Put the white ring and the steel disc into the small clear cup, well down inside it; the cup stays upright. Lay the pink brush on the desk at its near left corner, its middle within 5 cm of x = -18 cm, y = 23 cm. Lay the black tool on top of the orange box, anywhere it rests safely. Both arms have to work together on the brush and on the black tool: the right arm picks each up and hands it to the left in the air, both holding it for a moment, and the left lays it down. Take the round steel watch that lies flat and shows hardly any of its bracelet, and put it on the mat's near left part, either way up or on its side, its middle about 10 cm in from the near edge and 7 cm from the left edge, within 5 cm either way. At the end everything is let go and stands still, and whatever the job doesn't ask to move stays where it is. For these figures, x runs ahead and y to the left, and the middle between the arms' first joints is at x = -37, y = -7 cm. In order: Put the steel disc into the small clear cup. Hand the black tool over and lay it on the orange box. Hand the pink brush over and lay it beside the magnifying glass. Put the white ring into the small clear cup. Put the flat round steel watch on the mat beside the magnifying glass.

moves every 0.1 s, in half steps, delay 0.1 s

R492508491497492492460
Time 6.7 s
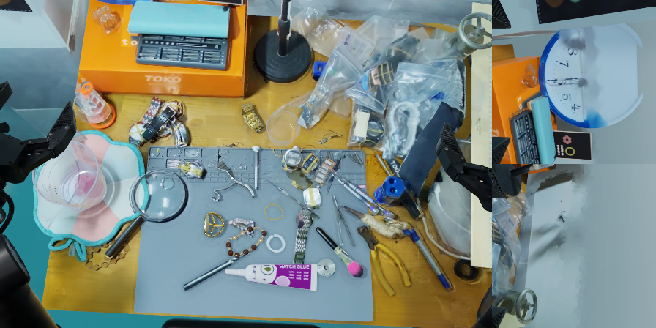C573 R585683330482527595598501518103e569710209 L414684340528528592595502470104e421712222

R486514480492486487460
R476526466484476478460
R468532455481468471463
R467540449480464467479
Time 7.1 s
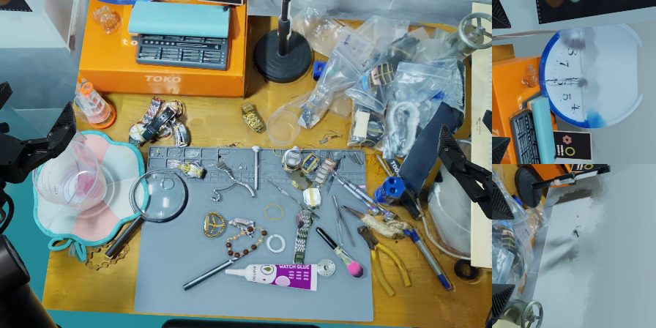C573 R580687324472538588593490535059e579705203 L414684340528528592595502470104e421712222

R462544446478462465489
R462546444475460464500e593432460
R462542444475460464500e588426469
R464544443475462464500
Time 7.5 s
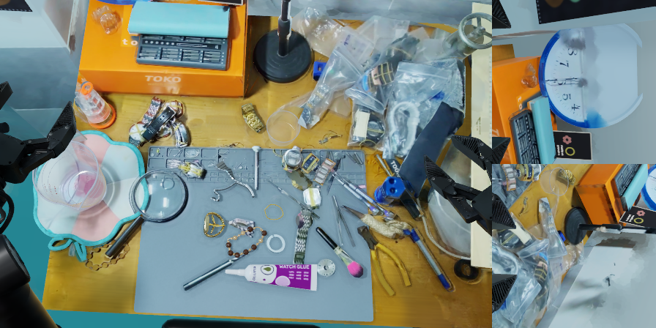C573 R572695313461559571575476561048e597694196 L414684340528528592595502470104e421712222

R462542444477460463500
R462542442478460465500
R464544441478460465500
R462542444475460464500
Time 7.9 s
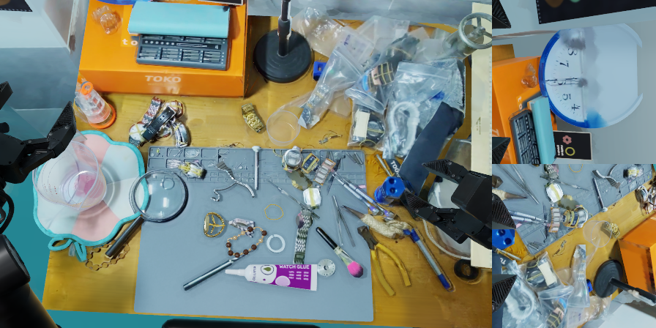C573 R566702303461576552552472581048e609680196 L414684340528528592595502470104e421712222

R462542444475460464500
R464538443477458463500
R464538443478458465500
R464536445478460465500
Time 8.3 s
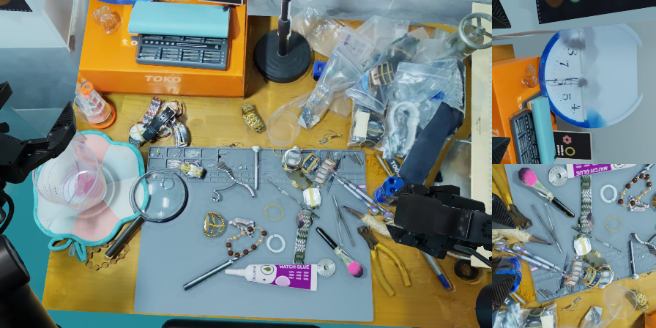C573 R557712289473593524515480597048e619662207 L414684340528528592595502470104e421712222

R469534449479460463500
R469532449479458461500e478532597
R460534442477454461500e466552607
R459530448480458465500e465540601
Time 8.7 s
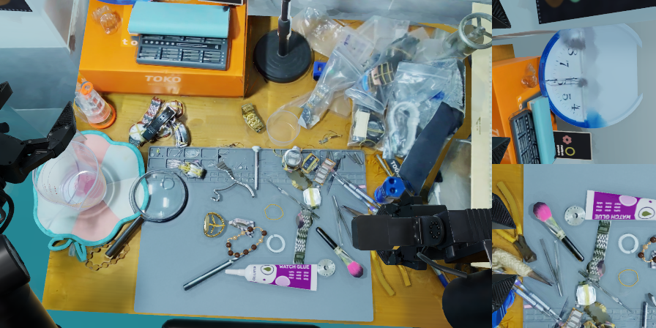C573 R553718281488599508492491599048e619657221 L414684340528528592595502470104e421712222

R464524457483464470500e469524589
R478512479491480483500e481508554
R491502497499494496500
R501498506
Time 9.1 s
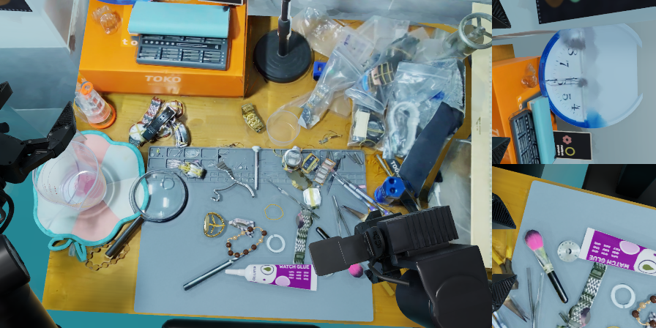C573 R548721275500600500476500597048e615662232 L414684340528528592595502470104e421712222

hold
hold
hold
R481514495
R463528488
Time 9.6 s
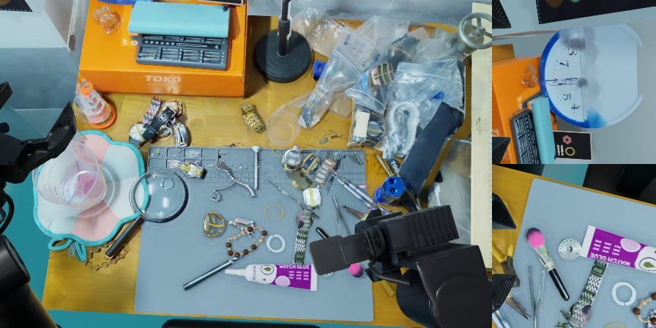C573 R548721276500600501477499597048e614663234 L414684340528528592595502470104e421712222

R439548476
R429562474e451532567
R448562479
R474554488
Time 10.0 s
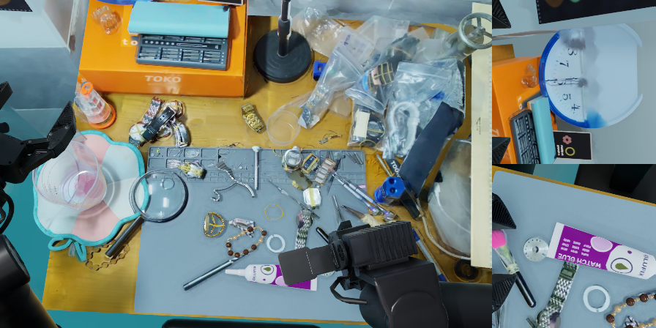C573 R536732272500600500476500597048e608669242 L414684340528528592595502470104e421712222

R491530495
R497512492e499496506
Re501492506
hold
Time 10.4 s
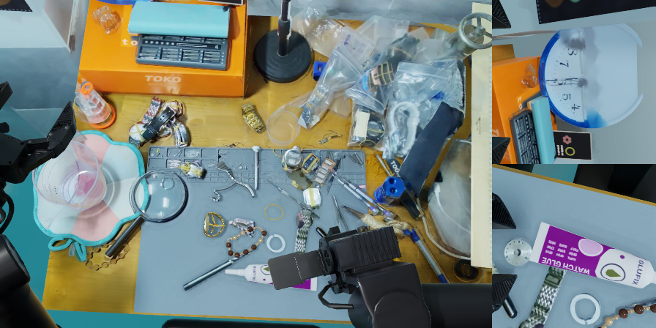C573 R535736272500600500476500597048e606671244 L414684340528528592595502470104e421712222

hold
hold
hold
hold
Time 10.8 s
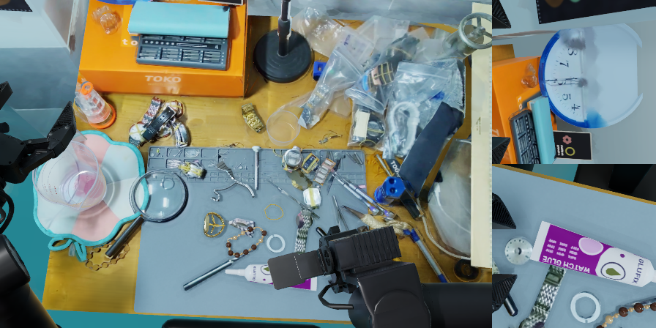C573 R535736272500600500476500597048e606671244 L414684340528528592595502470104e421712222

R500514500
R500524500
R502526498
R500516498
R500514500e501492506
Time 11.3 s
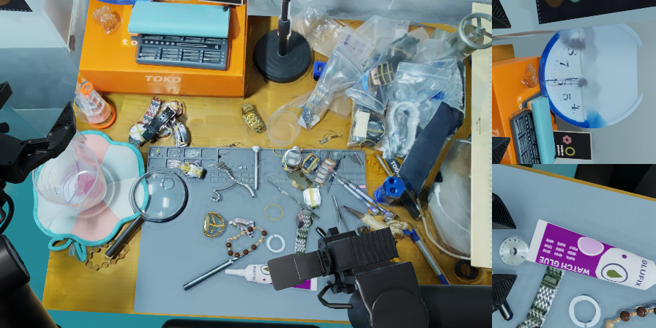C573 R535740272500600500476500597048e605671243 L414684340528528592595502470104e421712222

R500516500e501490508
R503514504
R500514502
R502516502
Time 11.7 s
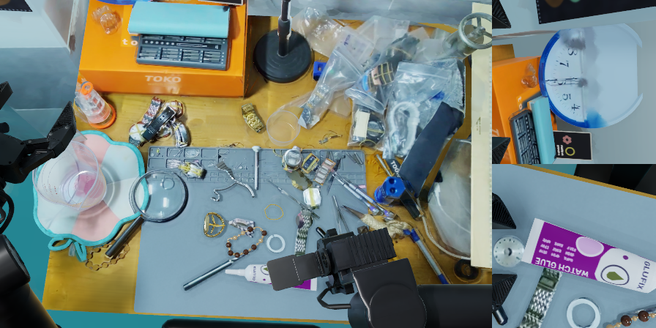C573 R535742272500600500476500597048e605671244 L414684340528528592595502470104e421712222

R500514500
R500508500
R502508498
R502508498
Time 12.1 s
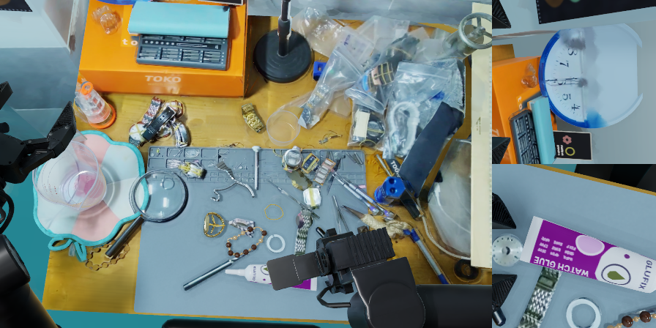C573 R534743272500600501476499597049e605671243 L414684340528528592595502470104e421712222

R502508500
R502508498
R502508498
R502508498
R502508498
R502508498
R502508498
R502508498
R502508498
R502508498
R502508498500500500460
R502508498500500500460
R504506499500500500460
R504506499500500498466
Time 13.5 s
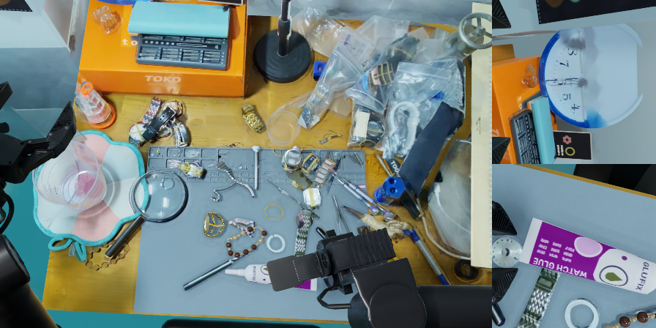C573 R534742272499600500476499597035e605671243 L414684340528528592595502470104e421712222

R504504499500500498466
R506506499500500498466
R506506499
R504506499
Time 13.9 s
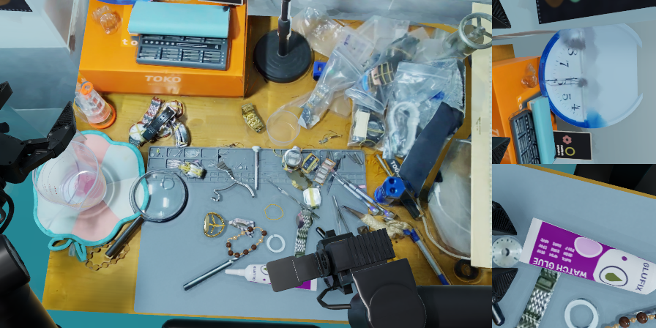C573 R534742272500600501475499597035e606671243 L414684340528528592595502470104e421712222

R504506499
R504506499
R506506499
R506506499
R504506499
R504506499
R504506499
R506496499
R508484499
R508460501
R505440505
R499428520
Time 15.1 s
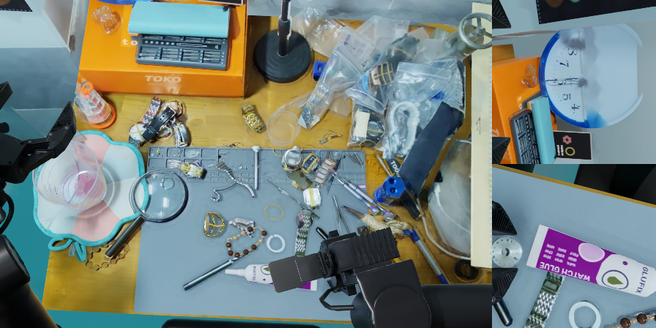C573 R535736271500600499476501597035e606668245 L414684340528528592595502470104e421712222

R493422532502502502490
R478446575e479458556
R466472609e463466565
R463482636508504499490
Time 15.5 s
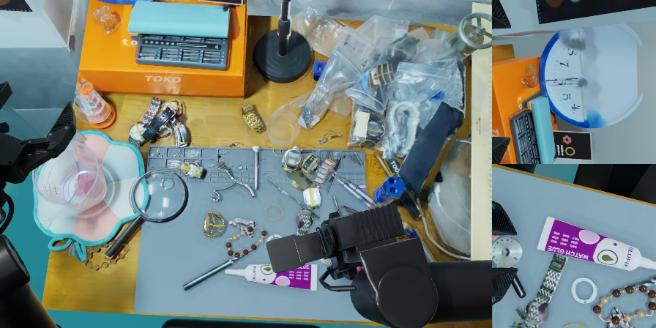C573 R532726282500600498476502597035e602662253 L414684340528528592595502470104e421712222

R461492637506504499490
R460498633
R462498632
R462498630502504502490e433470558
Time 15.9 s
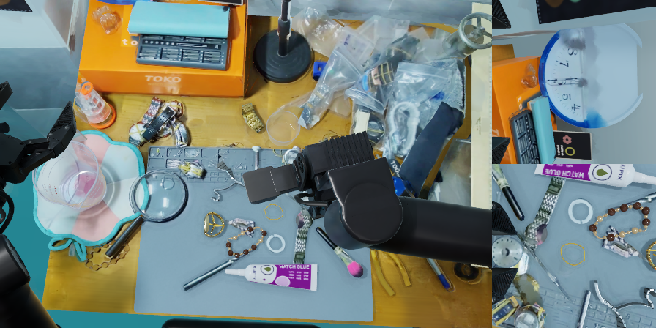C573 R524726308500600499477501597035e591660265 L414684340528528592595502470104e421712222

R462498630e427464557
R467490627
R467496615
R474498588500504500490
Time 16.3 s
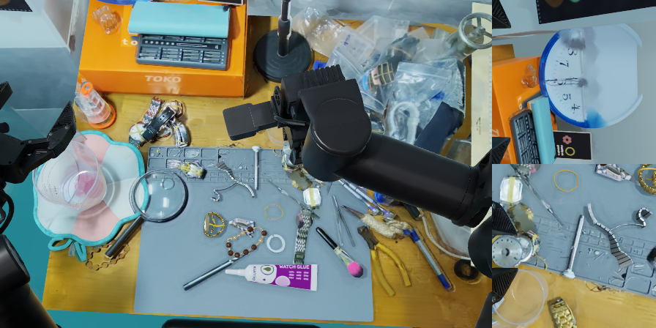C573 R516726332500600500478500597035e577656274 L414684340528528592595502470104e421712222

R483498564
R492498534
R498496513e493486505
R501496504e500488502
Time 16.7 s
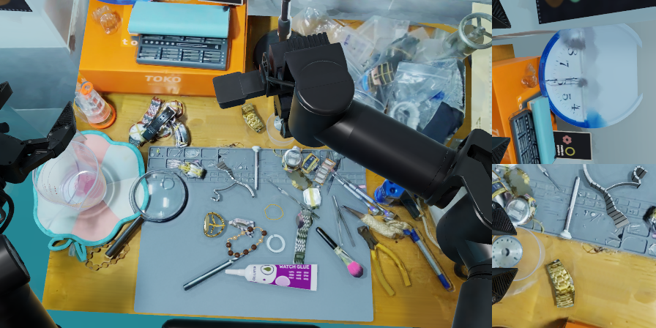C573 R513726339499600499479501598035e569655278 L414684340528528592595502470104e421712222

R503496508
R503500504
R503500504
hold
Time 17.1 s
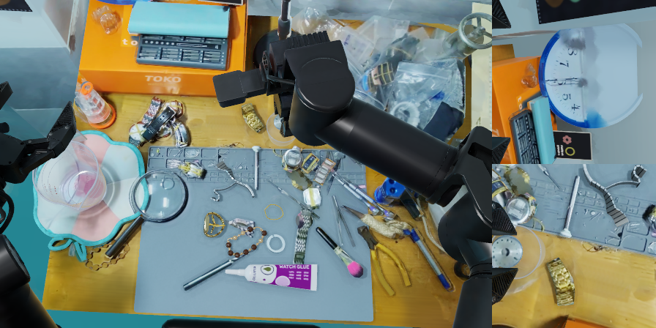C573 R514726340500600500479500598035e569654278 L414684340528528592595502470104e421712222

hold
R500512502
R502522502
R502526498
R499524496
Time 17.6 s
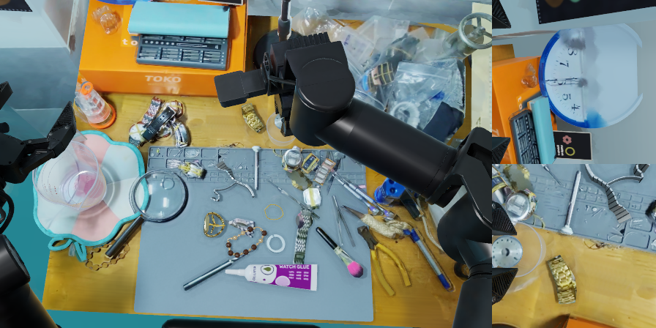C573 R514728341500600500480500598035e569655278 L414684340528528592595502470104e421712222

R497520496
R500518498
R500518498
R500518498
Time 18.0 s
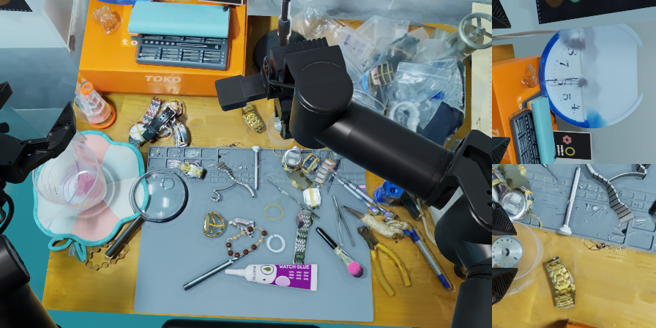C573 R514731341500600500480500598035e569656278 L414684340528528592595502470104e421712222

R500514498e498496502
R500508498e500494502
hold
hold
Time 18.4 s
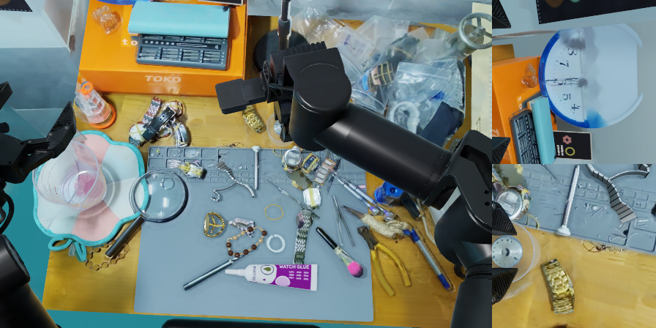C573 R514733340500600500480500598035e569656278 L414684340528528592595502470104e421712222

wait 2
R500500500500500500514
R500500500500500500507
R500500500500500500505
hold
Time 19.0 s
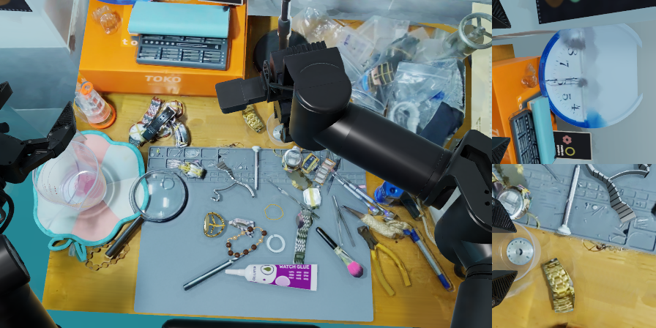C573 R514733340500600500480500598041e569656278 L414684340528528592595502470104e421712222

hold
hold
R500490500
R500480500
R497456494
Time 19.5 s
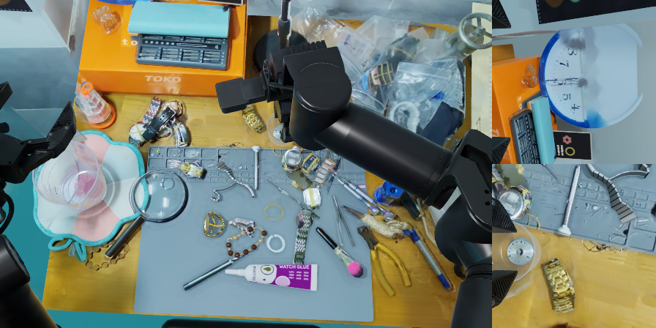C573 R514732340500600500479500598041e569656278 L414684340528528592595502470104e421712222

R494440491
R477452461500494502500
R461472428499490504500
R448494397497486507500
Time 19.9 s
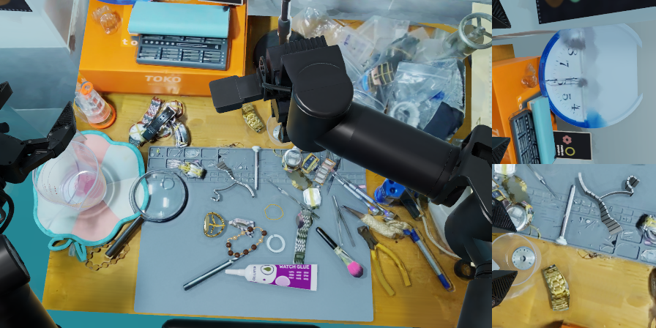C573 R510723333499600500477500597041e572653278 L414684340528528592595502470104e421712222

R444504386497484507500
R441510380497484507500
R441510380497484507500
R441510378495484507500e492514499
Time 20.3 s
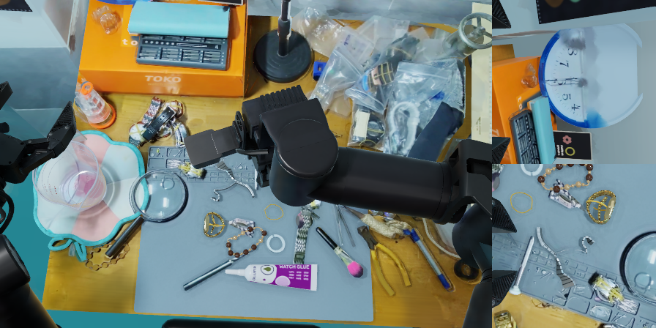C573 R499723310494600498467500594041e573655276 L414684340528528592595502470104e421712222

R441510378495484507500e482516501
R441508378497484507500
R441508378497484507500
R444508384497484507500
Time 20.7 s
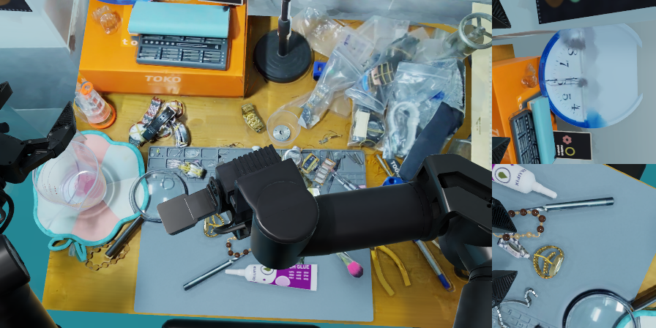C573 R487725286490599495458500591041e568659277 L414684340528528592595502470104e421712222

R447508393497486507500
R459508416497490505500
R471506436497492505500
R486502468
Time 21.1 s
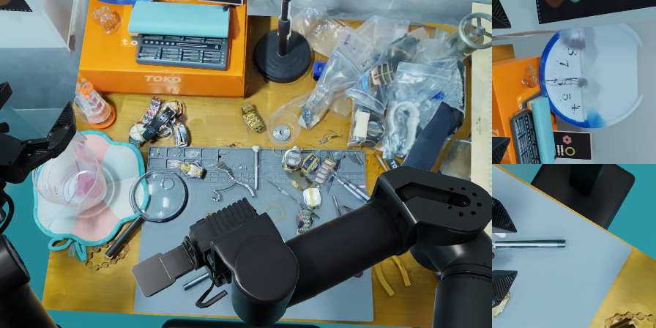C573 R479726271487599493452499588041e561663277 L414684340528528592595502470104e421712222

R496502487
hold
hold
R502526500500502498485
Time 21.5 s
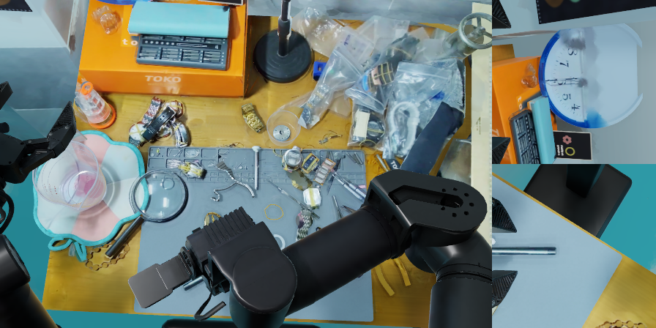C573 R477726269486599493451500587041e560666277 L414684340528528592595502470104e421712222

R504546499500502498485
R508550497498502498488
R506532497498502500495
R504526497
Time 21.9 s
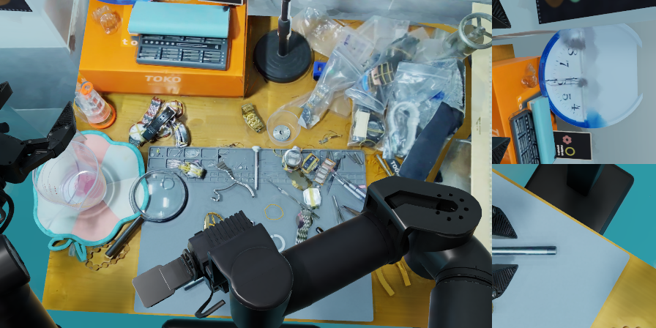C573 R478734269486599493452500588026e561669275 L414684340528528592595502470104e421712222

R502524500
R504526499
R502520500
R502518498
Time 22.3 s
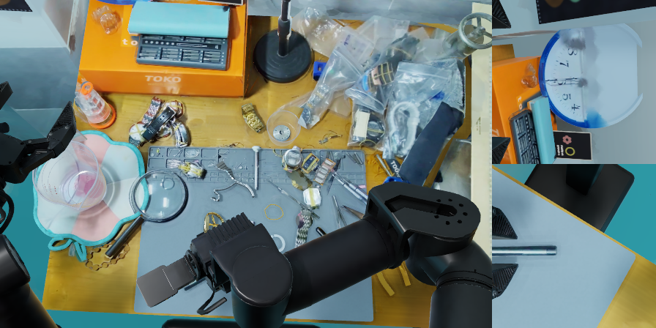C573 R478738269486599493452500588026e562672273 L414684340528528592595502470104e421712222

R502516498
R502518498
R502518500
R502512500
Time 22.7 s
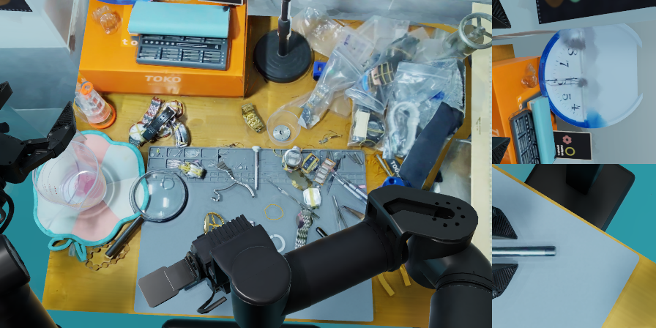C573 R478741269486599493452500588026e562673273 L414684340528528592595502470104e421712222

R502506500
hold
hold
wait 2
R500500500500500500475
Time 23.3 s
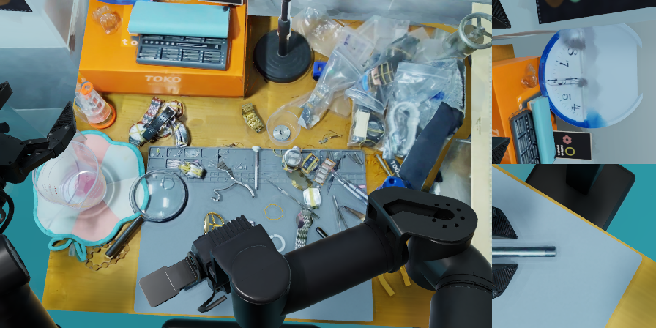C573 R478742269486599493452500588026e562674272 L414684340528528592595502470104e421712222

R500500500500500500475
R500500500500500500482
R502502500500500500490
R502502500500500500490
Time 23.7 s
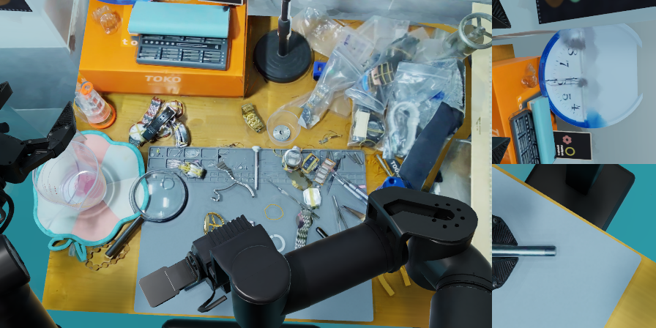C573 R478741269486599493452500588012e562674272 L414684340528528592595502470104e421712222

R502502500500500500490
R491500495 L500500500500500500460
R482500489 L500500500500500500460
R470494481 L500500500500500500460
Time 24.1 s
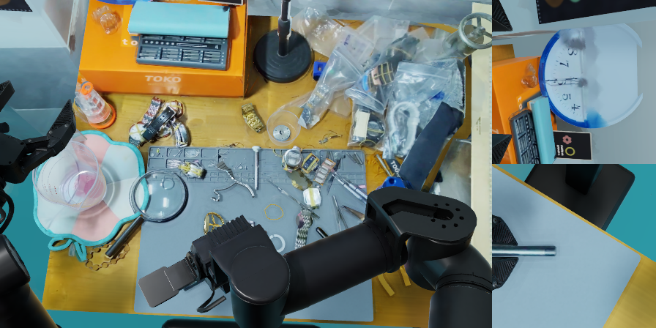C573 R476741268486599493452499588012e560674273 L414684340528528592595502470084e421712222

R466488477 L500500500500500500460
R473464482 L500500500500500500468e480496489
R484444491500498500490 L500500500500500500478e476496488
R492428501513486502490 L493502497498498502489
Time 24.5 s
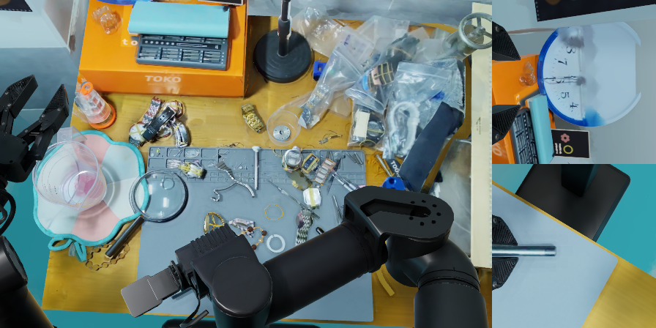C573 R472738265487599492452501588012e554672274 L415684340529527592595502470044e420712221

R497426507523476502490
R509432515525472502490 L523502490499506492500
R515436528527470502490 L539508481498510486500
R525442551531468503490 L561516465492514479500e510504474
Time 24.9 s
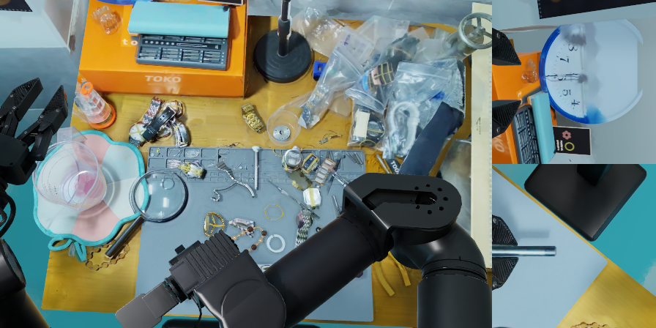C573 R473723268485599505437486576012e557661278 L418684338533527591594498467037e420712219

R531446564533464504490e579448501 L582520456489520473500e515504469
R538450577533464502490e600456489 L587522449491520471500
R544454578531464501490 L596522445491522469500
R541450584533464504490 L600526442488522468500e535504457
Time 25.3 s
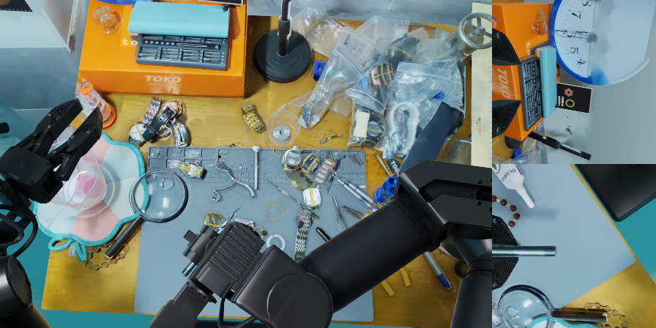C573 R478715279479596521421471554012e570652278 L434688330549525583587479455037e425713215

R541448584535464504490 L598524445488522468500e529500454
R541450584535466504490 L592530444486522468500
R542450588535466504490 L596528443486522468500
R544450588533466502490 L594532443485522470500
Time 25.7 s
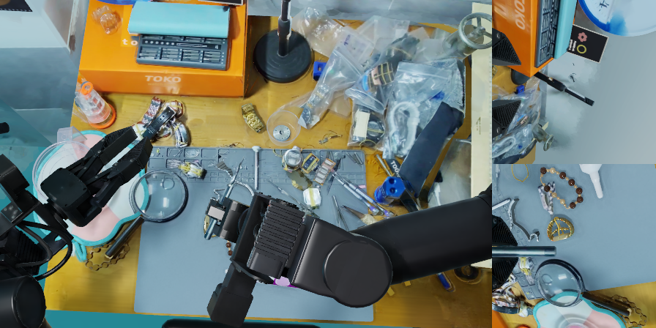C573 R486704297466586537411458517012e592642268 L457691317570514570568454442037e431713204

R545448588533466502490 L595534441484524468500
R543450584533470502490 L594532445486524468500
R540454578531472503490 L592532448485522470500
R531464560523478502490 L588524469488516480500
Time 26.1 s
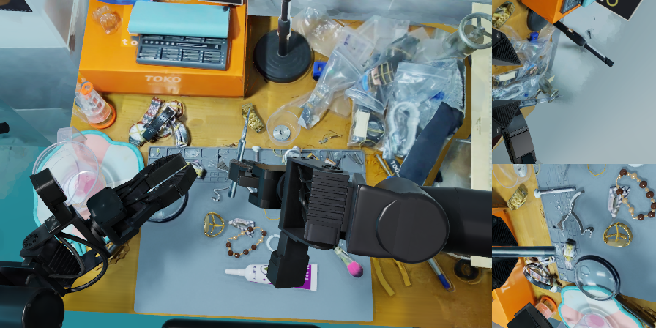C573 R493696313453576545412455484012e603636259 L477696307582502557545437437037e432712195

R526472546516486501490 L580518492492510487500e493498495
R510482525510492500490 L571506514495506493500e491504516
R506490511 L563506524
R498494500e500508500 L547496524
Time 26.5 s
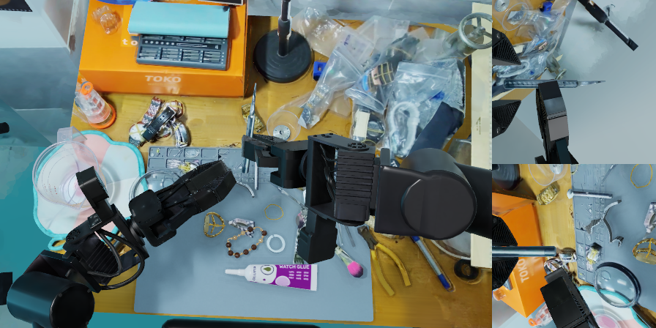C573 R496693319450572547414456475012e606635256 L491698309585499553539433437037e432712195

R498494500e500508502 L536496520
L523498514e468502514
L518500509e455500508
L508510501
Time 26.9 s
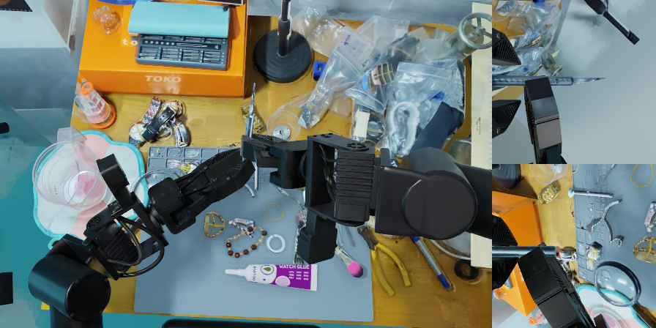C573 R496692319449572547414456475012e606635256 L496697313585499553539433437037e432712199

L504504497
hold
hold
hold
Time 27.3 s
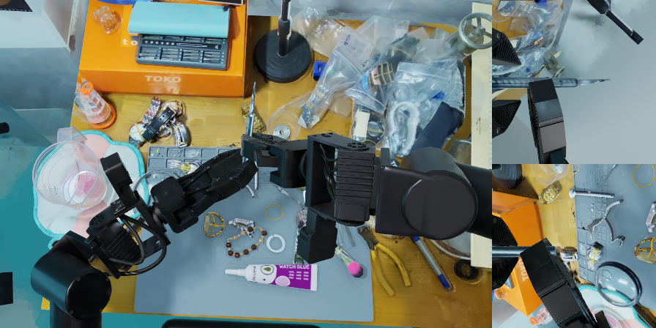C573 R496692319450572548414456475012e606635256 L497697313585499553538433437037e429712199

hold
hold
hold
hold
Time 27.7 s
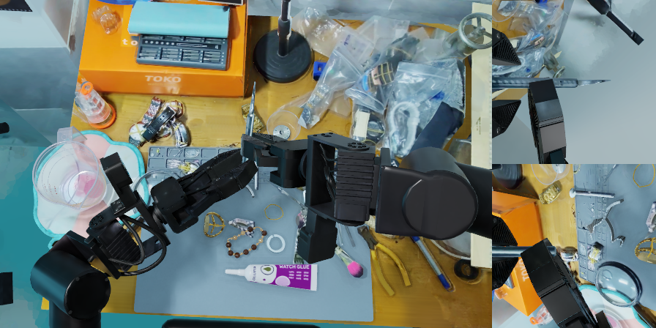C573 R496692319450572548414456475012e606635256 L497697313585499553538432437037e429712199

hold
L500502500500500500463
L500500500500500500463
L500500500500500500473
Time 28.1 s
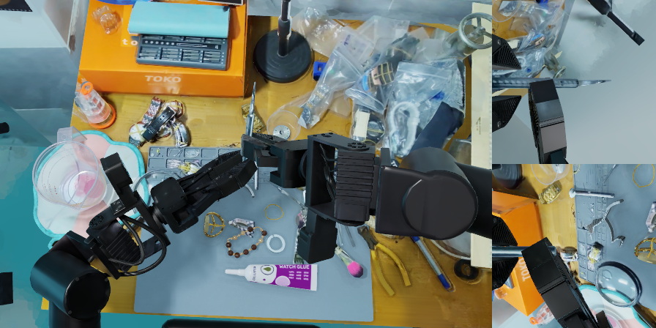C573 R496692319450572548414456475012e606635256 L497698312585499553538432437020e429712199

L500500500500500500489
L500500500500500500489
L500500500500500500489
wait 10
R500500500500500500534
R500500500500500500534
R500500500500500500529
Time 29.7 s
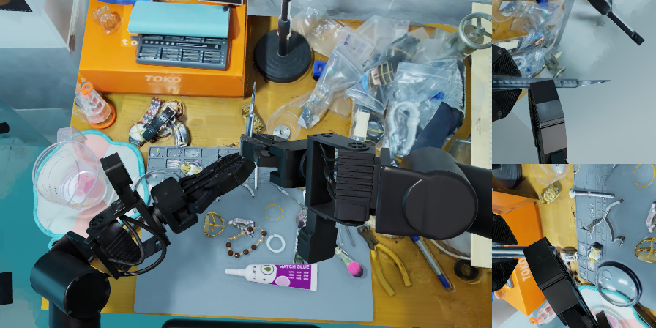C573 R496692319450572548414456475032e606635256 L497698312585499553538432437012e429712199

R500500500500500500512
hold
hold
hold
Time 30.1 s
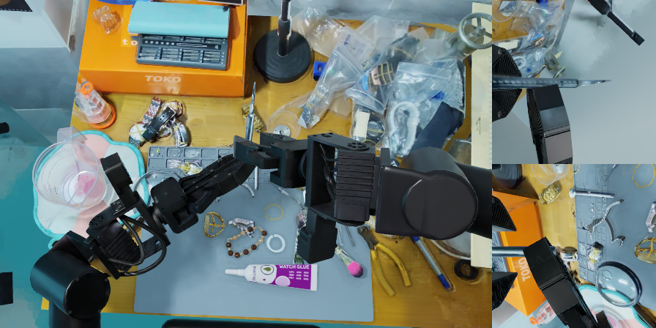C573 R496692319450572548414456475044e607635255 L497698312585499553538432437012e428712199

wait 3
R509488490
R519478482
R528476475500498498500 L478500492e456492489
R532482472499498496500 L457500485e432486481
R532498472496492489500 L444510495496496513490
